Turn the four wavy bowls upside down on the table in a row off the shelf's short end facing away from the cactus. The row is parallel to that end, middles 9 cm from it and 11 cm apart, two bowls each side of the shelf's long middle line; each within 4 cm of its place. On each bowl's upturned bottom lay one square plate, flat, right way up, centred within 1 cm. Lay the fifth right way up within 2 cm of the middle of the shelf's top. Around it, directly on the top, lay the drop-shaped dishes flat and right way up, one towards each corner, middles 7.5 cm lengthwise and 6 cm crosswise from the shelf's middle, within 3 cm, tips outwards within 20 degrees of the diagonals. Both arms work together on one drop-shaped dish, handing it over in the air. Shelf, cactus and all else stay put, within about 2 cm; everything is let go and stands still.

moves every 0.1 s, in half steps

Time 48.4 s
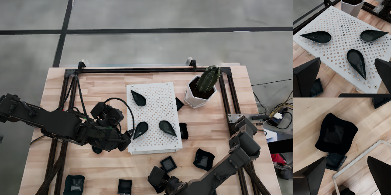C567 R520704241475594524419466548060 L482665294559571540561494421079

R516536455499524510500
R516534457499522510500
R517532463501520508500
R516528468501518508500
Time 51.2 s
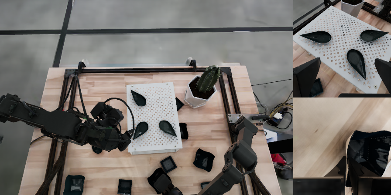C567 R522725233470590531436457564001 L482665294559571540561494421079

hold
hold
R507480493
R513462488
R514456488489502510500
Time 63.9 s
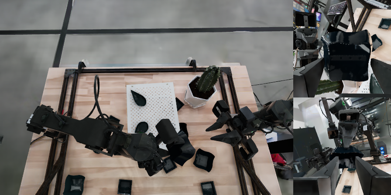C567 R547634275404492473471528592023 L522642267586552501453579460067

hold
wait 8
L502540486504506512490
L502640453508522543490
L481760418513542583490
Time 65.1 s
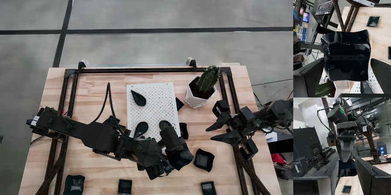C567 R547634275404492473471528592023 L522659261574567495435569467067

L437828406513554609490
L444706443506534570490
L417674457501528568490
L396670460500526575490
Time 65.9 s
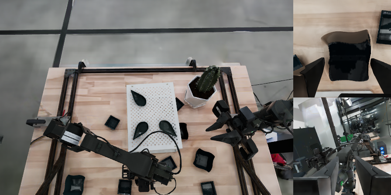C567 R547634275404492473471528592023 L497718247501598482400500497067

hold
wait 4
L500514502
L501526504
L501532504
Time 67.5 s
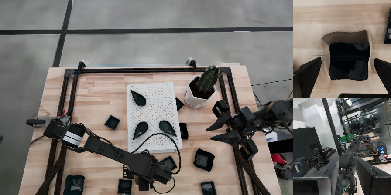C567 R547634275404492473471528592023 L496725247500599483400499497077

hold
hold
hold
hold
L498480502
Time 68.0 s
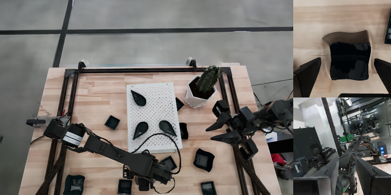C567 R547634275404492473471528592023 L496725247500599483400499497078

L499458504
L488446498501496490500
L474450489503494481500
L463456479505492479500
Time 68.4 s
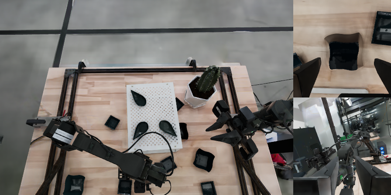C567 R547634275404492473471528592023 L493715246508599485400507495078

L457460478504492483500
L472476486501494490500
L491492495
hold
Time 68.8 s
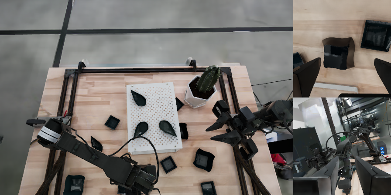C567 R547634275404492473471528592023 L488711243514598486401513492078

hold
hold
L471514480499510508500
L417538441497524523500
L400546433496528527500
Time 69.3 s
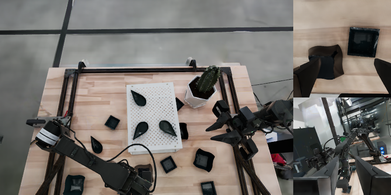C567 R547634275404492473471528592023 L479715237504599484400504502078

L440526462496516517500
L487506494
hold
hold
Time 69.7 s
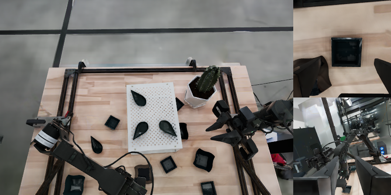C567 R547634275404492473471528592023 L474717234499599483400500506078

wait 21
L500524498
L501544494
L501552496
L501544496
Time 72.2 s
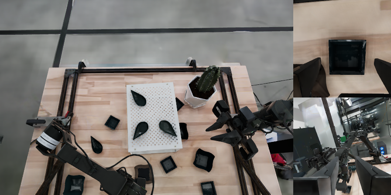C567 R547634275404492473471528592023 L474725233499599483400500506078

L500536498
L500532498
L500516498500500500460
L500506500500498500460
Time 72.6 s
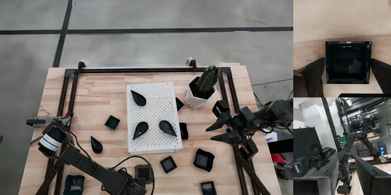C567 R547634275404492473471528592023 L474730233499599483400500506063

L500500500500500500460
L500500500500500500460
L500500500500500500460
L500500500500500500460
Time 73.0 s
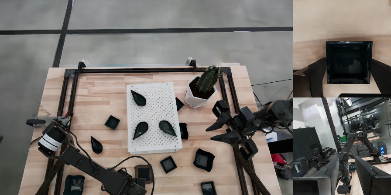C567 R547634275404492473471528592023 L474729233499599483400500506060

L500480502
L499460504
L522432515508486501490
L544418524519474503490
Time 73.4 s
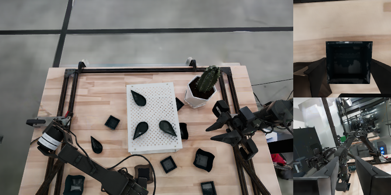C567 R547634275404492473471528592023 L477720234499599486400499501060

L535446517514480502490
L509482507504494501490
L498504498
hold
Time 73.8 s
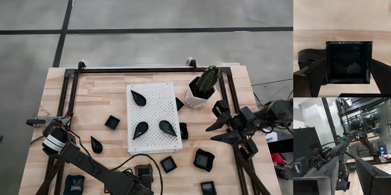C567 R547634275404492473471528592023 L480716236498600491400498495060

hold
hold
L535492517496482499490
L599482557485450494490
L613476573483442492490
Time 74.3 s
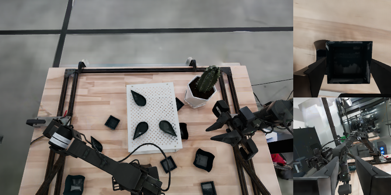C567 R547634275404492473471528592023 L491714243503599486403500474060

L563486546489466495490
L513498508498492498490
L497502496
hold
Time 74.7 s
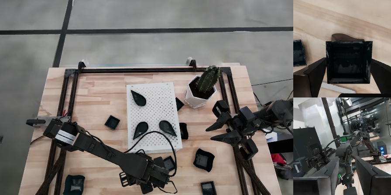C567 R547634275404492473471528592023 L496713246506598484406500466060

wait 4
L500516502
L503530504500500502490
L501534504
L500528502
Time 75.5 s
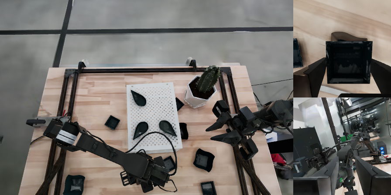C567 R547634275404492473471528592023 L496718246506599484406500466060

L500520500
L500514500
L500510500
L500508500
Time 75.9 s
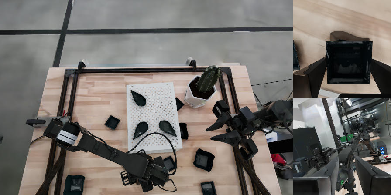C567 R547634275404492473471528592023 L496720246506599484406500466060

L500506500500498502514
L500504500500498502513
L500502500500500500511
hold
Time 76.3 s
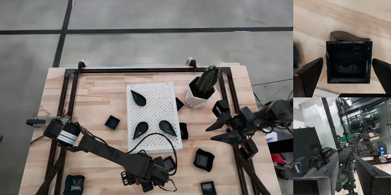C567 R547634275404492473471528592023 L496721246505599484406499465072

hold
hold
hold
L498476502
L497456505
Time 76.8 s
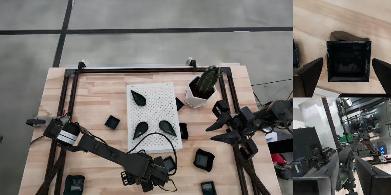C567 R547634275404492473471528592023 L496718246505599484406500465072

L512432502503492490509
L524422501505486481509
L538416499507482477505
L542416498505484477500
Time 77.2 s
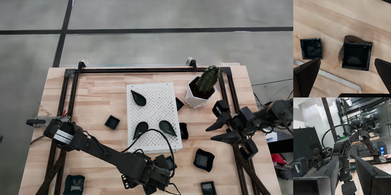C567 R547634275404492473471528592023 L502703246519598488410512458079

L528450498502490488500
L510486501
L500504500
L498504498
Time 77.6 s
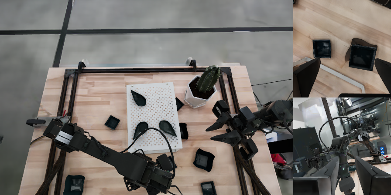C567 R547634275404492473471528592023 L504699246522597490412516455079

hold
hold
hold
hold
R498510498501500496500
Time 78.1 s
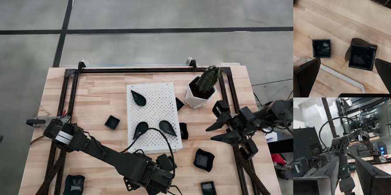C567 R547634275404492473471528592023 L504699246522597490412516455079

R487542492504496483500
R476582489510494468500
R472624488514492452500
R478658489514490438500
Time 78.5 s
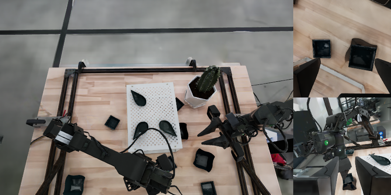C567 R543652273407518469475529592023 L504699246522597490412516455079

R495678495510490426500
R516688500507492418500
R543688506502494413500
R568676511498496411500
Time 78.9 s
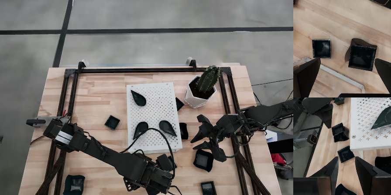C567 R549689274434567466489536593023 L504699246522597490412516455079

R586652512492500412500
R594622509489504417500
R594594507488506425500
R583566503488508439500
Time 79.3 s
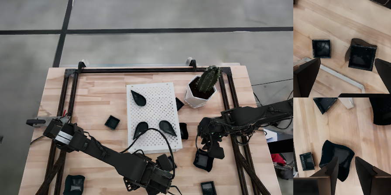C567 R567710276476589461514542589023 L504699246522597490412516455079

R567542501490508453500
R540520501494504473500
R516506500498502488500
hold
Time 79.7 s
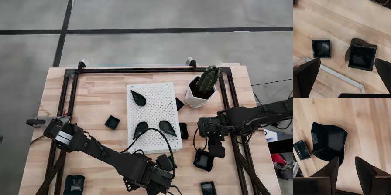C567 R574714276491591459525542587023 L504699246522597490412516455079

hold
hold
hold
R499510494500500500508
R496520488498500500508
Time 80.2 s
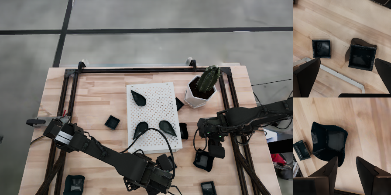C567 R574715275491591459525542587028 L504699246522597490412516455079

R496528484500500500505
R498526486
R498524486
R496526488
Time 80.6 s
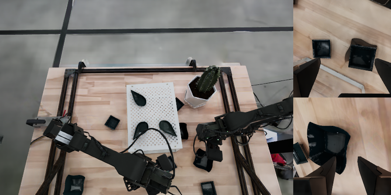C567 R573720272491591459525542587030 L504699246522597490412516455079

R496524488498500500500
R496522488
R496522488
R499514492500500500469
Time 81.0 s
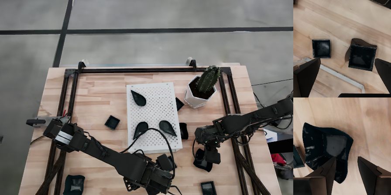C567 R573724270491590458525543587024 L504699246522597490412516455079

R502506498500500500469
R502502502500500500481
hold
hold
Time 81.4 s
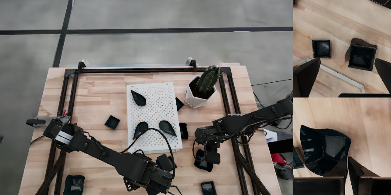C567 R573725270490590458525543587001 L504699246522597490412516455079

hold
R503482508
R506464517
R500456516504500516499
R495456511508500529499
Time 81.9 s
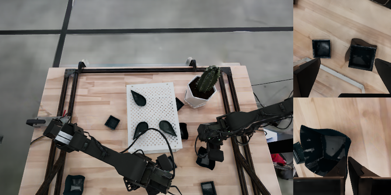C567 R573718273485590459521543588001 L504699246522597490412516455079

R490456503509502537499
R486454500509502537499
R481452493509502537499
R476450489509502537499
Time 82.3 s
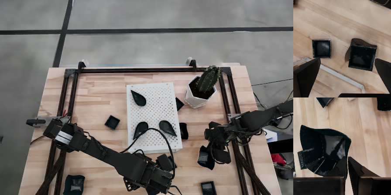C567 R570710272462586466511541591001 L504699246522597490412516455079

R474448485507502537499
R472448484507504537499
R469446482509502537499
R467446480509502537499
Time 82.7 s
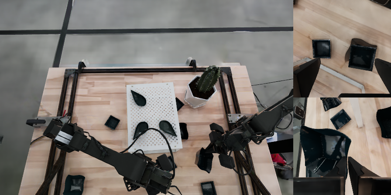C567 R565701269441576472502536593001 L504699246522597490412516455079

R467444478509502537499
R466444474509502535499
R462442475507504537499
R460442473507504537499
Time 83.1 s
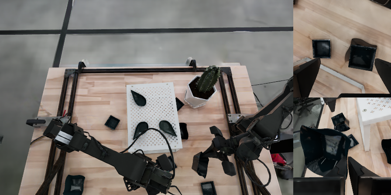C567 R557690264423560477494530595001 L504699246522597490412516455079

R462442471509502537499
R462440471509502537499
R459442469509502537499
R457440470509502537499
